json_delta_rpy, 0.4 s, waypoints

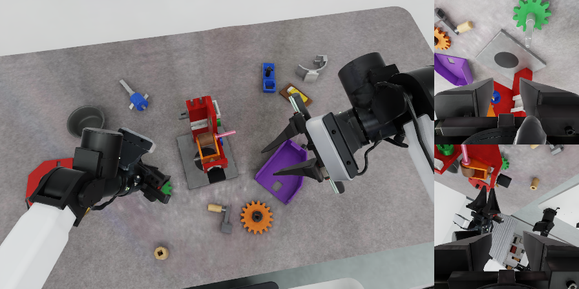R 303 -119 300, -4 82 -57, -88 -30 -36, 40. L 358 93 156, 26 -48 -84, 71 68 -17, 33. Camera 162 1 748, 38 -6 -92, -16 -99 0

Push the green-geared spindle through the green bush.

{"right": {"position": {"x": -1.2, "y": 0.3, "z": 0.6}, "rotation": {"roll": 0.5, "pitch": 0.5, "yaw": 0.1}, "grip": 0.44}, "left": {"position": {"x": -1.9, "y": 6.1, "z": -4.9}, "rotation": {"roll": 1.6, "pitch": -1.5, "yaw": 3.2}, "grip": 0.36}}
